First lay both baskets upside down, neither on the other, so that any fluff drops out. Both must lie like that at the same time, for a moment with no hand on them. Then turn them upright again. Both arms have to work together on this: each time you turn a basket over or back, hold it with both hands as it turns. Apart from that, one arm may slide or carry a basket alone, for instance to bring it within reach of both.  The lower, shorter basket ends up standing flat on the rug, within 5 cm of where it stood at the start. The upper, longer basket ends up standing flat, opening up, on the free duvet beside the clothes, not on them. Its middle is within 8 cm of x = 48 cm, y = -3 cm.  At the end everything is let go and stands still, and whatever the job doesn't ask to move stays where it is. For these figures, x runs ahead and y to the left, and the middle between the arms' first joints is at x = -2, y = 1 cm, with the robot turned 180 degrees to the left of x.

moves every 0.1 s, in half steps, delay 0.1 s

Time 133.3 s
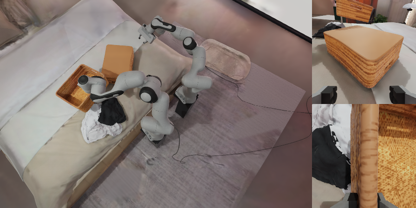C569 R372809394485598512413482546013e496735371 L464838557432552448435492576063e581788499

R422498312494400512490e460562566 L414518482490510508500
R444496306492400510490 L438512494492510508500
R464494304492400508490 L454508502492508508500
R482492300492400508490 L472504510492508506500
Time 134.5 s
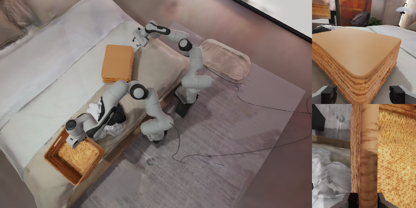C569 R368814300491599486448483417013e471749376 L449841553427548450440492580063e573792498

R602552360488472506490e470546522 L504496504
R622564368488486508490e478540524 L506494500
R634568368486496508490 L506494498
R640568364484500506490 L504496496
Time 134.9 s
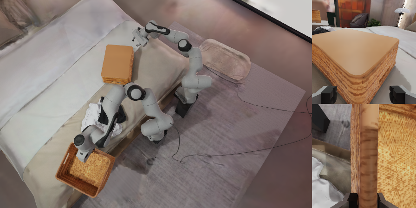C569 R385826280494599486462485409013e466750374 L449841554427547450441493580063e572793498

R642566360484502506490 L502498496
R638572360484504506490 L502498496
R632580362486504506490e438508442 L502498496
R620596368490504508490e426508416 L502498498
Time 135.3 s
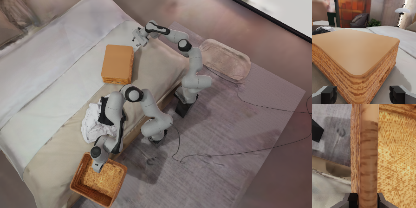C569 R408839261495599484462483409013e461751369 L449841554427547450440493580063e572793498

R610608374490504508490 L502498498
R594628380490504506490 L502498498
R582642386488502504490 L502498498
R572656392488502504490 L502498498
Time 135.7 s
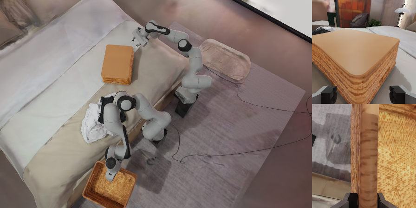C569 R427859246493599484462483409013e449753355 L449841554427547450440493580063e572793498

R564666392488502504490
R556676396486502500490
R552686398486502496490
R540700414484502494490
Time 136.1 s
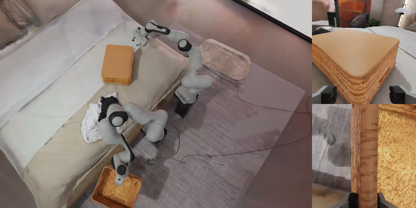C569 R436884236489598486464483409013e436764334 L449840553427547450440493580063e572793498

R530714430484504492490
R516724450486504492490
R506732462486504492490e472716448
R504732468486504492490e490710446
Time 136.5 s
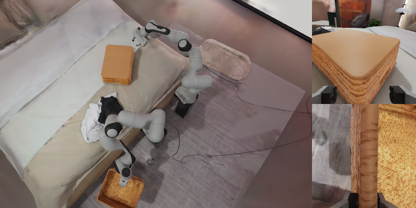C569 R437914232488598485464482409013e427787323 L449841553428547450440493580063e572793498

R506728468486502492490
R512714464488500494490
R518702462488500494490e538678428
R526676460488500494490e546652426
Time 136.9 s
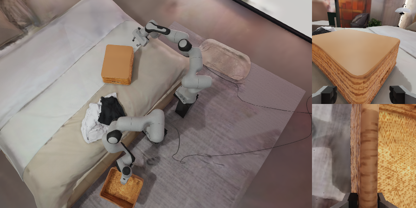C569 R433945233489598485461482409013e427812316 L449841553428547450440493580063e572793498

R528654462490498494490
R530622464494498494490
R534600466496498492490
R536580472500496490490e544560430
